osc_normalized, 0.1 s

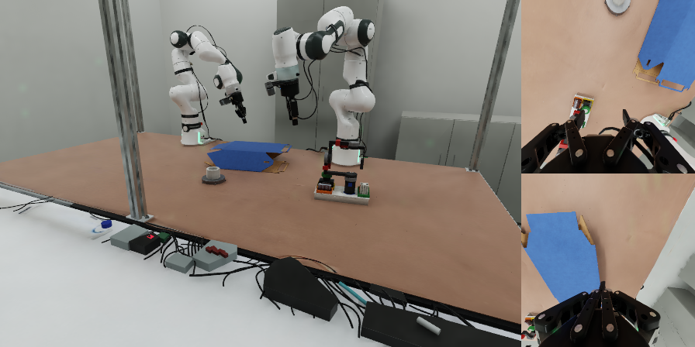R 45 -82 199, -5 34 -94, -99 -17 -1, 0. L 468 381 288, -18 10 -98, -87 -48 11, 80. Camera 1665 804 487, -85 -41 -32, -43 90 0

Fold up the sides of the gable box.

[0.000, 0.000, 0.000, 0.000, 0.000, 0.000, 1.00, -0.004, -0.086, -0.021, 0.012, 0.015, 0.077, -0.81]
